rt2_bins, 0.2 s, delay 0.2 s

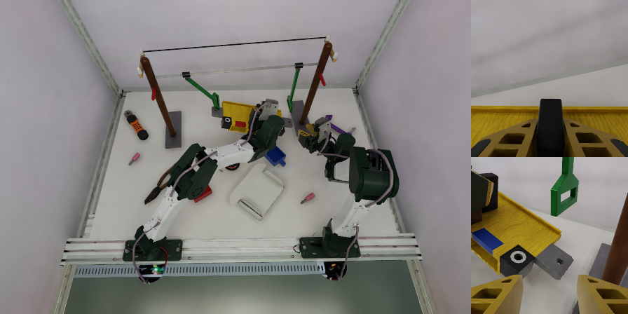R 417 -256 120, 82 57 -12, 57 -82 -1, 37. L 486 -79 156, 97 10 -20, 4 -95 -31, 16. Camera -172 10 950, 50 0 -87, -1 -100 -1

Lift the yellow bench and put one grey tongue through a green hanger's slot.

0 128 128 128 128 128 128 154 127 133 125 125 128 129 255
